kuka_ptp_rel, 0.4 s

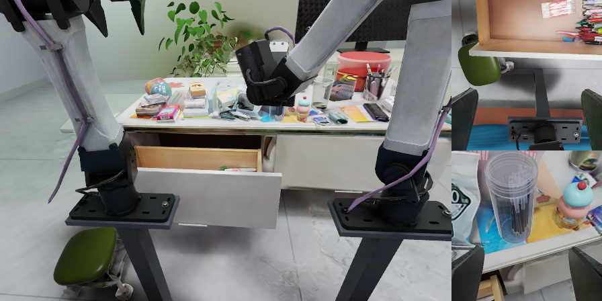R joints 51 97 42 29 68 23, 348 -75 584, 93 -33 -17, -33 -94 3, 69. L joints 11 86 111 -87 5 9, 276 305 777, 48 0 -87, 1 -100 0, 87. Camera -320 11 819, 84 9 -54, 8 -100 -4

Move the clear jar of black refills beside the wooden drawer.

R: PTP_REL {A1 -0.02, A2 6.41, A3 -0.98, A4 16.71, A5 1.70, A6 -8.31}
R: GRIP(67.6)
